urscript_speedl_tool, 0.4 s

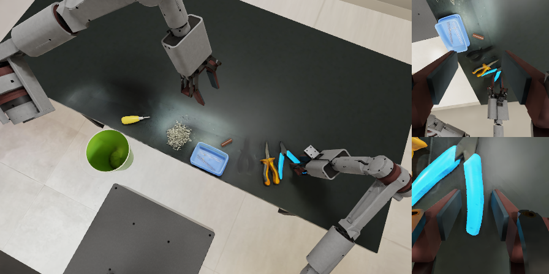R 306 815 147, -16 97 21, 79 0 61, 36. L 4 573 280, 26 94 -22, 63 1 78, 50. Camera 831, 0 96 27, 100 0 0

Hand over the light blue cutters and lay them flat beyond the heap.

speedl(in_tool([0.000, 0.001, -0.001, 0.00, 0.02, 0.00]), a=5) # right
rq_move(150) # right
speedl(in_tool([0.000, 0.000, 0.000, 0.00, 0.00, 0.00]), a=5) # left
rq_move(87) # left
